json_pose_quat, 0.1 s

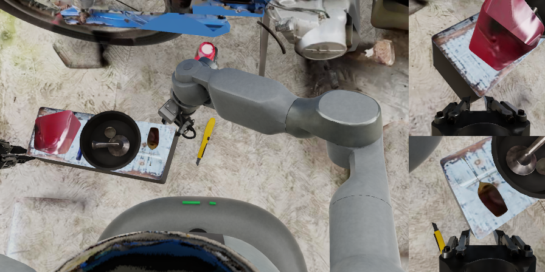R 400 103 110, -13 23 -96, 60 80 11, 42. L 298 491 106, 15 -51 -85, -71 -65 26, 24. Camera 115 -12 1264, 23 2 -97, 7 -100 0
{"right": {"position": [0.400, 0.103, 0.110], "rotation": [0.100, -0.307, -0.942, -0.090], "gripper": 0.042}, "left": {"position": [0.298, 0.491, 0.106], "rotation": [0.216, 0.892, -0.358, 0.171], "gripper": 0.024}}

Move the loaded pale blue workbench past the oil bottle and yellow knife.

{"right": {"position": [0.388, 0.141, 0.125], "rotation": [0.115, -0.296, -0.941, -0.115], "gripper": 0.037}, "left": {"position": [0.311, 0.465, 0.115], "rotation": [0.239, 0.878, -0.369, 0.188], "gripper": 0.018}}
